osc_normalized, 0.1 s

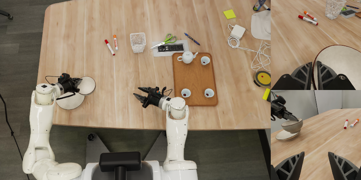R 450 -72 125, 50 80 -33, 79 -58 -20, 41. L 546 267 109, 58 -53 -62, -58 -80 15, 9. Camera 32 -44 1266, 36 -1 -93, -4 -100 0

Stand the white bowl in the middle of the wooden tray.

[0.072, 0.045, 0.018, -0.041, 0.024, -0.016, 0.11, 0.029, -0.085, 0.008, 0.003, -0.001, -0.021, 1.00]
